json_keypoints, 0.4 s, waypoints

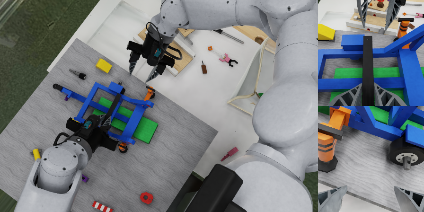R 367 -231 164, 6 67 -74, 91 28 32, 49. L 359 -67 217, 11 -70 -70, -99 -15 0, 12. Camera 124 22 1240, 13 -19 -97, -83 -56 0
{"right": {"points": [360.4, -311.7, 252.0, 335.9, -240.4, 152.6, 398.2, -221.4, 174.5]}, "left": {"points": [346.0, 17.7, 301.4, 343.0, -69.0, 216.9, 374.7, -64.2, 216.9]}}

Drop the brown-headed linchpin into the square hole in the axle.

{"right": {"points": [293.7, -317.5, 258.2, 290.6, -291.6, 138.0, 335.7, -267.0, 154.2]}, "left": {"points": [346.2, 18.4, 300.6, 348.8, -67.8, 216.6, 368.6, -64.8, 216.6]}}
